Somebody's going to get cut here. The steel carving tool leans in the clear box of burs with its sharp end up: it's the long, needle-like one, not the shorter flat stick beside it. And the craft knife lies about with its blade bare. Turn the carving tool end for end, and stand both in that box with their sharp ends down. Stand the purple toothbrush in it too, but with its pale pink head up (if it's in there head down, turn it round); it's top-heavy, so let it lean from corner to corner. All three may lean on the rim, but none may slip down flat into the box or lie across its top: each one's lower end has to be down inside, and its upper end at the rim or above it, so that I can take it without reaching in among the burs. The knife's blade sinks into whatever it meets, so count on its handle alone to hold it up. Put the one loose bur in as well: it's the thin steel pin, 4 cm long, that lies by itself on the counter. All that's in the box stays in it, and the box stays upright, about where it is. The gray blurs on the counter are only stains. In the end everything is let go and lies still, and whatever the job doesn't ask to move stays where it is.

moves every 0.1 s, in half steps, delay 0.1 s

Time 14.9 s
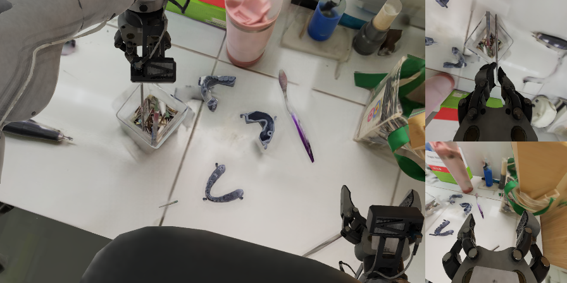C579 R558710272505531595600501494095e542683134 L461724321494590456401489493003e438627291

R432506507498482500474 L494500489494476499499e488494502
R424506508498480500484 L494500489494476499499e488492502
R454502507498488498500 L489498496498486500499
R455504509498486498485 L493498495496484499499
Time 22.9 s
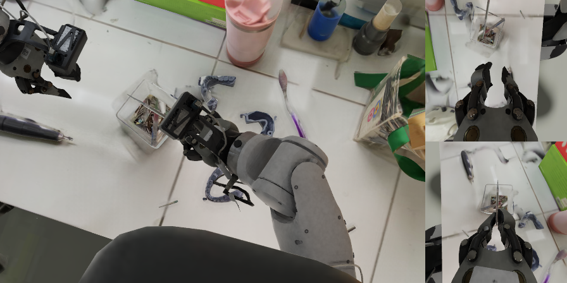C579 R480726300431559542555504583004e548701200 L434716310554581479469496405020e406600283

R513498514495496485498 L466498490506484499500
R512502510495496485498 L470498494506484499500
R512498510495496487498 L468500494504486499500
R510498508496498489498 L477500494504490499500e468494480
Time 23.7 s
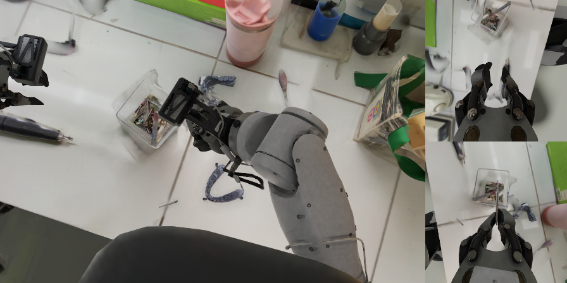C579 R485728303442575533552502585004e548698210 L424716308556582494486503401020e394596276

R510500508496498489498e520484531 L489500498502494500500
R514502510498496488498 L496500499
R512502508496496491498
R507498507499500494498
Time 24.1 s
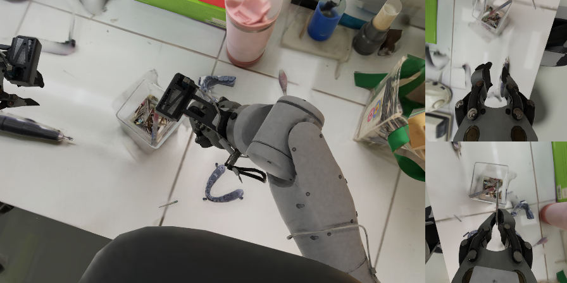C579 R487729303447580529550501587004e550696214 L422716307557582496488503401020e393595275

R499494506
R498496502e507496505
R498496502e509496504
R503496504
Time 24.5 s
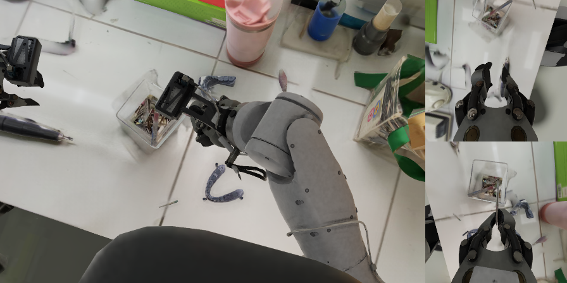C579 R487729304449581529550501586004e551695216 L422716307557582496489503401020e393595275

R501496504
hold
hold
hold
hold
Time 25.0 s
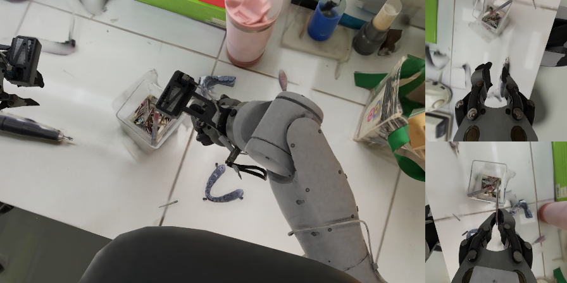C579 R487728304449581529550501586004e551695216 L422716307557582496489504401020e393595275

hold
R498506502500498500498
R497512507
R496518509498496498498
R493516507e507490515
R493512507e510492512
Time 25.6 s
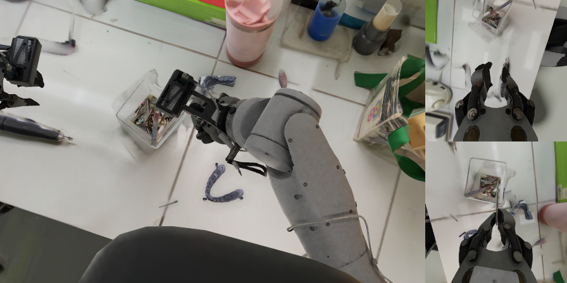C579 R487731305448581528549501587004e551694217 L422716307557582496489504401020e393595275

R499514506
R501512504
R498510502
R496508503
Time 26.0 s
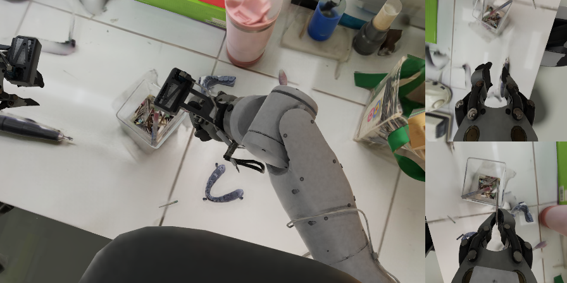C579 R486733307449581528549501587004e552693219 L422716307557582496489504401020e393595275

R496506501500498500516
R498502500500498500516
R498502500500498500511
hold
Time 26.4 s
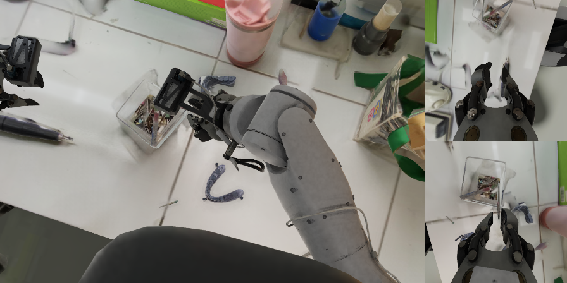C579 R486733307448581528548501588017e552693219 L422716307557582496489504401020e393595275

hold
hold
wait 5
R506492497
R511482494
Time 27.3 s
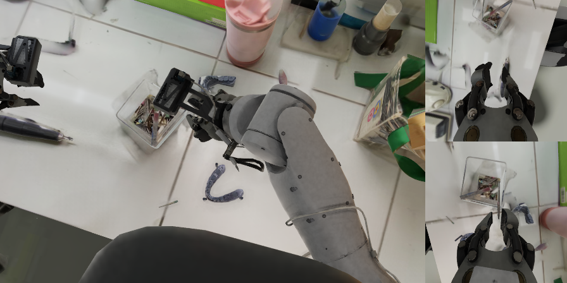C579 R486733307448581527548501588018e552693219 L422716307557582496489504401020e393595275

R517472484500498498500
R522468475499496494500
R515474462500486488500
R507482452499480484500e543484512
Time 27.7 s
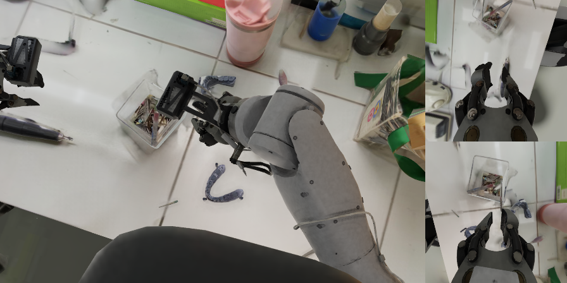C579 R489728303450583525544500590018e555692219 L422716307557582496489504401020e393595275

R500492445500474478500e547476522
R504498446501472471500
R497500443499470474500
R491498443499470476500e529466533
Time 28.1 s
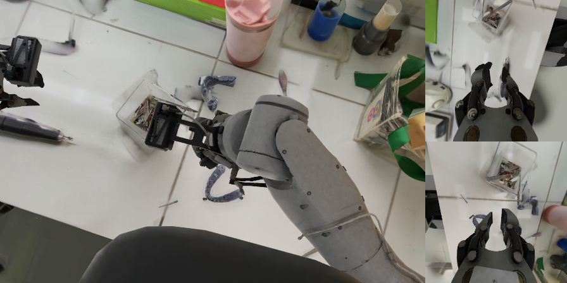C579 R489726292460591515526495596018e561689223 L422716307557582496489504401020e393595275

R485506444499470476500e536450550
R493516452501470473500
R487528456499470474500
R477534456499470474500e485454552
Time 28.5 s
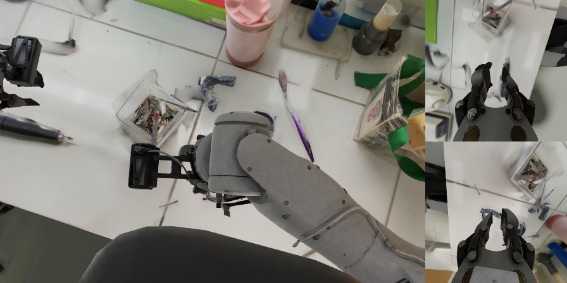C579 R486729280474596507504494600018e564682230 L422716307557582496489504401020e393595275

R476536462499470474500e475456550
R480530469500474478500
R483524477499480484500
R484520479500486488500e477472527
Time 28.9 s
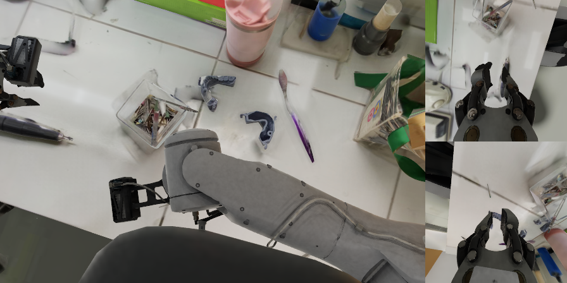C579 R481735273489599502484496599018e559675239 L422716307557582496489504401020e393595275

R489516484500488490500e481466530
R492512489500488490500
R494510491500492492500
R492510489501494494500
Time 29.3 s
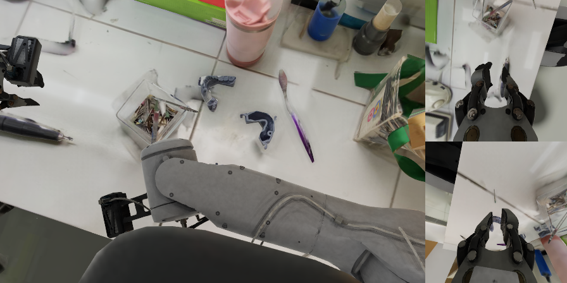C579 R479738270496600501476498597018e555670243 L422716307557582496489504401020e393595275

R495508493499496496500e490462524
R494508491499494496500e490452531
R502506502502492491500
R497506494501494494500
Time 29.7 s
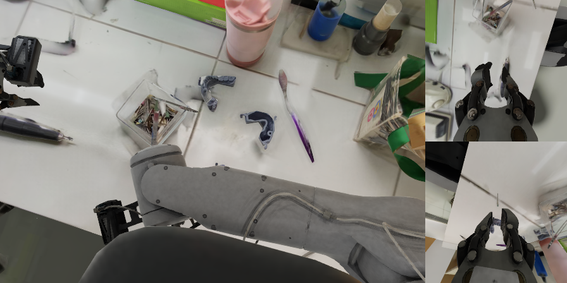C579 R477740268499600500471499596018e553665247 L422716307557582496489504401020e393595275

R497504494e490480512
Re496480511
R505498505
hold
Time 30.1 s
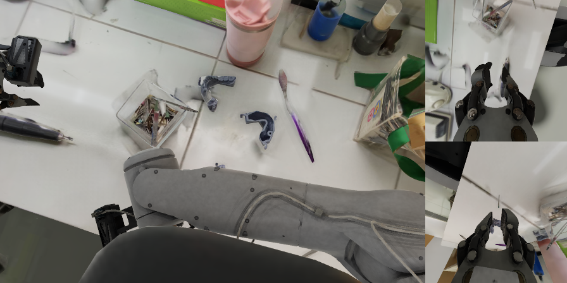C579 R477741267501600501469500595018e551663248 L422716307557582496489504401020e393595275

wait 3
R500506500
R498512500
R498514500e490476512
R498514498e489468516
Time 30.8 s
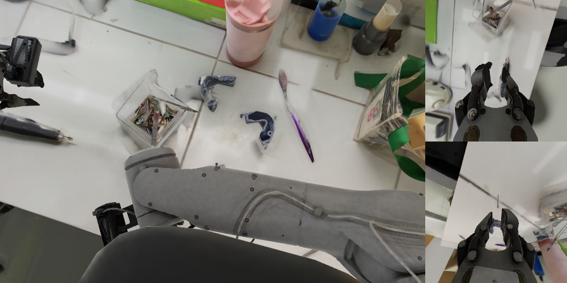C579 R477742267501600500470500595018e551662248 L422716307557582496489504401020e393595275

R503510507504500497500
R501510504
R496512501
R496514501e487484509
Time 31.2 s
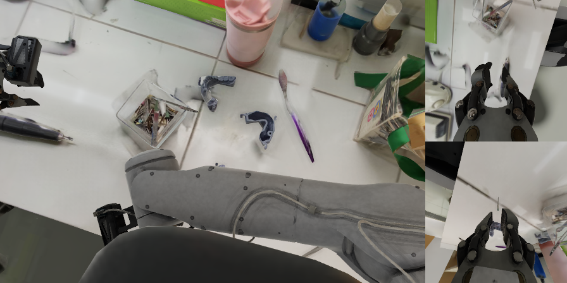C579 R477745268501600501470499596018e549659250 L422716307557582496489504401020e393595275

R496512499498502500500e487480509
R501510506
R499512504
R498508502
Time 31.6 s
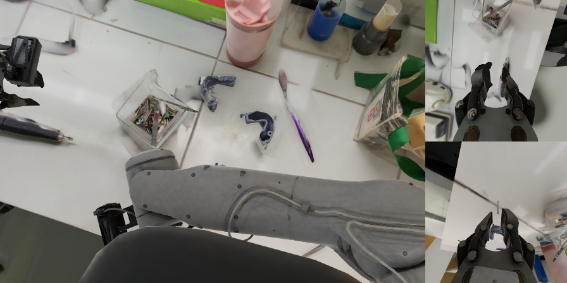C579 R477747268501600500472500596018e548657251 L422716307557582496489504401020e393595275

R498506498
R498506498
R498506498
R498506498e493492503
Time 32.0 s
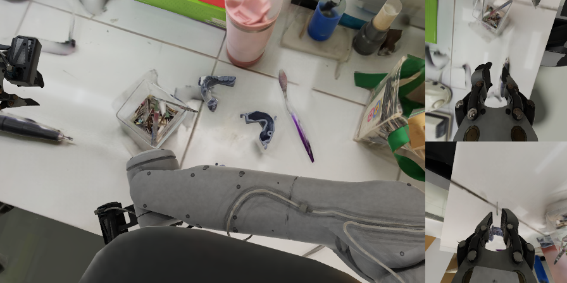C579 R477748268501600500472500596018e547657251 L422716307557582496489504401020e393595275

R498506498e493492503
R500504502
hold
R498504502
